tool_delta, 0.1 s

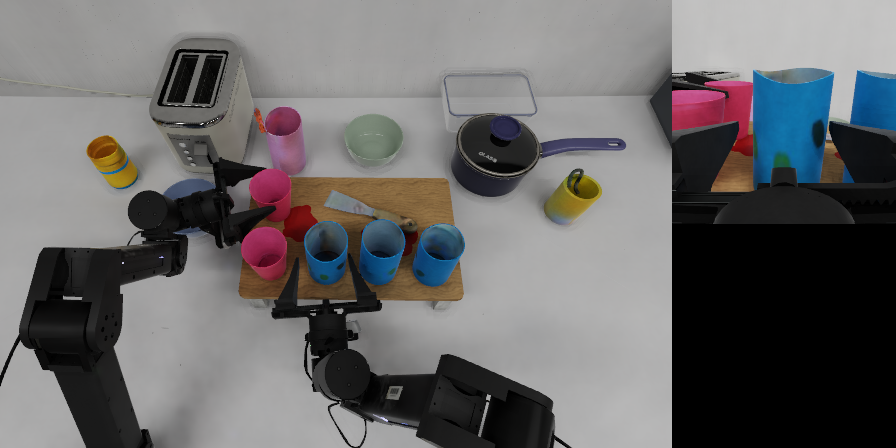R -28 628 267, -7 -14 99, 100 -3 7, 81. L -132 617 402, 96 -11 25, 25 1 -97, 78. Camera 789, -1 88 47, 100 1 0

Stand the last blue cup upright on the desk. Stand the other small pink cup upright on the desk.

R511500490499499499501 L518500495499499498501
